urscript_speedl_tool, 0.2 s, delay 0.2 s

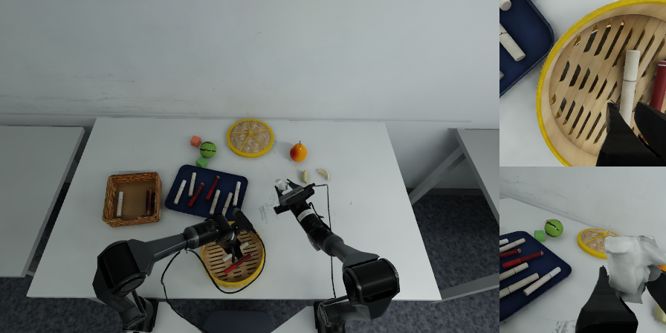R 129 864 478, -42 23 88, 87 -15 46, 44. L -49 960 305, 10 99 11, 61 2 -79, 23. Camera 1045, 1 84 54, 100 -2 0

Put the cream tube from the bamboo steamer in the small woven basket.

speedl(in_tool([0.000, 0.000, 0.000, 0.00, 0.00, 0.00]), a=5) # right
rq_move(158) # right
speedl(in_tool([0.002, 0.006, 0.028, 0.00, 0.00, 0.00]), a=5) # left
rq_move(196) # left
